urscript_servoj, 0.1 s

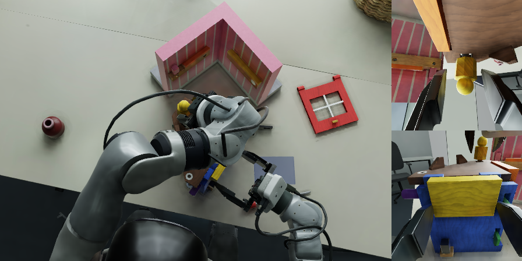R joints 6 -36 5 -15 36 -3 58, 224 -65 119, 37 93 2, 93 -37 -2, 71. L joints -134 7 -120 19 -31 45 -84, 308 30 176, 25 52 -82, -90 44 0, 39. Camera 77 -32 936, 25 5 -97, 20 -98 0
servoj([0.1044, -0.6343, 0.0924, -0.2623, 0.6278, -0.0597, 1.0078]) # right
rq_move(36) # right
servoj([-2.3404, 0.1199, -2.0875, 0.3385, -0.5491, 0.7797, -1.4678]) # left
rq_move(135) # left

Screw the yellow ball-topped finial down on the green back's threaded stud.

rq_move(160) # right
servoj([-2.3459, 0.0759, -2.1716, 0.4370, -0.6423, 0.7609, -1.4840]) # left
rq_move(131) # left
